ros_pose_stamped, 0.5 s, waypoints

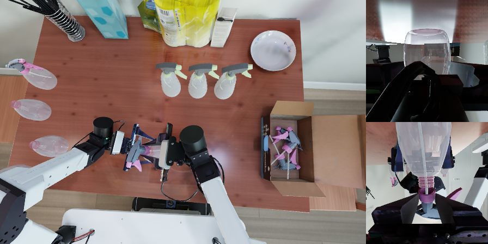R 318 5 155, 2 96 -29, -100 4 5, 29. L 318 6 58, -13 -96 -23, 99 -14 2, 77. Camera 310 -146 713, 18 7 -98, 6 -100 -6
right_pose: {position: {x: 0.3175, y: 0.0046, z: 0.1547}, orientation: {x: -0.547, y: 0.589, z: 0.426, w: 0.415}}
right_gripper: {position: 0.0293}
left_pose: {position: {x: 0.3177, y: 0.0056, z: 0.0575}, orientation: {x: 0.596, y: 0.512, z: -0.461, w: 0.412}}
left_gripper: {position: 0.0771}

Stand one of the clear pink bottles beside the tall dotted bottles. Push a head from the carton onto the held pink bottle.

right_pose: {position: {x: 0.3200, y: 0.0059, z: 0.1413}, orientation: {x: -0.567, y: 0.616, z: 0.399, w: 0.374}}
right_gripper: {position: 0.0000}
left_pose: {position: {x: 0.3175, y: 0.0065, z: 0.0510}, orientation: {x: 0.593, y: 0.528, z: -0.456, w: 0.402}}
left_gripper: {position: 0.0375}
